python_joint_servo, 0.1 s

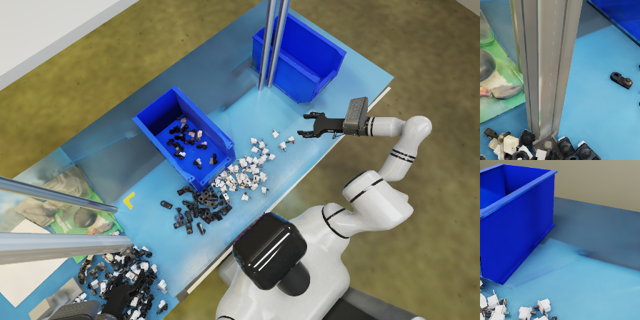R joints -17 103 -22 -100 -91 -108 118, 248 -407 162, 76 34 -56, 42 -91 1, 62. L joints 7 -87 46 112 96 107 -147, 267 339 140, 46 -39 -80, -54 -84 9, 62. Camera 122 27 907, 24 -22 -95, -68 -73 0
right.servo_j([-0.291, 1.789, -0.380, -1.737, -1.595, -1.891, 2.066])
right.gripper.move(0.062)
left.servo_j([0.123, -1.522, 0.807, 1.947, 1.674, 1.865, -2.573])
left.gripper.move(0.062)

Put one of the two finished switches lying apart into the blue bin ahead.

left.servo_j([0.043, -1.387, 1.019, 2.032, 1.690, 1.851, -2.790])
